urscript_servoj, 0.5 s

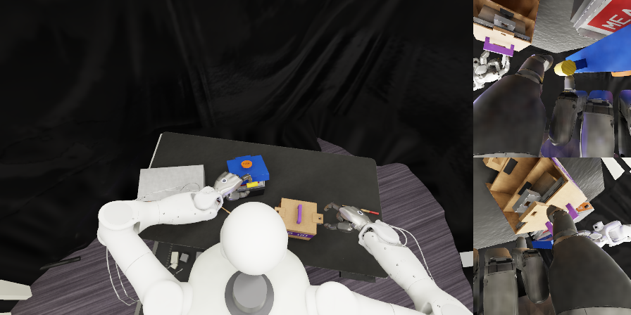R joints 88 -103 -29 110 -81 -6 20, 322 -344 163, 8 59 -80, -99 14 0, 55, tips -47 -66 205, -45 -133 203, -23 -72 106, -6 -78 95, 15 -80 89. L joints 97 -45 -31 111 -89 -28 -24, 441 -8 199, 21 -60 -77, 90 -19 40, 32, tips -46 78 199, -43 121 199, -18 76 104, 0 81 93, 21 83 87. Camera 10 32 1243, 48 1 -88, 2 -100 0
servoj([1.5406, -1.7963, -0.5002, 1.9212, -1.4060, -0.1011, 0.3515]) # right
rq_move(107) # right
set_thumb([-0.047, -0.066, 0.205]) # right
set_index([-0.045, -0.133, 0.203]) # right
set_middle([-0.023, -0.072, 0.106]) # right
set_ring([-0.006, -0.078, 0.095]) # right
set_little([0.015, -0.080, 0.089]) # right
servoj([1.6852, -0.7892, -0.5483, 1.9449, -1.5618, -0.4932, -0.4117]) # left
rq_move(167) # left
set_thumb([-0.046, 0.078, 0.199]) # left
set_index([-0.043, 0.121, 0.199]) # left
set_middle([-0.018, 0.076, 0.104]) # left
set_ring([0.000, 0.081, 0.093]) # left
set_little([0.021, 0.083, 0.087]) # left

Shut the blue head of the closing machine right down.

rq_move(101) # right
servoj([1.5387, -0.7227, -0.6224, 1.8981, -1.7159, -0.6312, -0.5007]) # left
rq_move(160) # left
set_index([-0.043, 0.120, 0.199]) # left
